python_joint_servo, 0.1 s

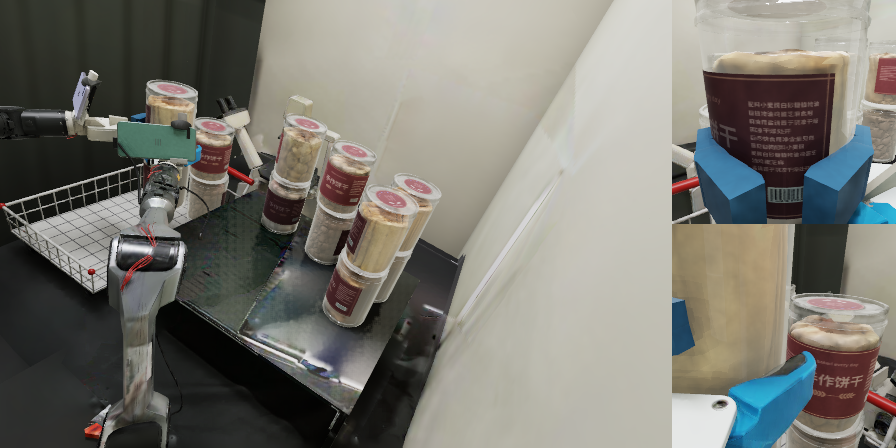R joints 44 103 -83 10 -19 128, 483 146 332, 74 67 -4, 67 -74 1, 110. L joints 12 78 -63 75 -48 65, 466 150 387, 80 -59 10, -60 -80 1, 111. Camera -252 -529 800, 84 21 -51, 39 -87 29
right.servo_j([0.766, 1.805, -1.449, 0.171, -0.326, 2.238])
right.gripper.move(0.110)
left.servo_j([0.218, 1.354, -1.108, 1.310, -0.833, 1.138])
left.gripper.move(0.111)

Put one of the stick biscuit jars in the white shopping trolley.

right.servo_j([0.797, 1.913, -1.531, 0.200, -0.355, 2.218])
right.gripper.move(0.085)
left.servo_j([0.312, 1.387, -1.050, 1.266, -0.927, 1.246])
left.gripper.move(0.085)
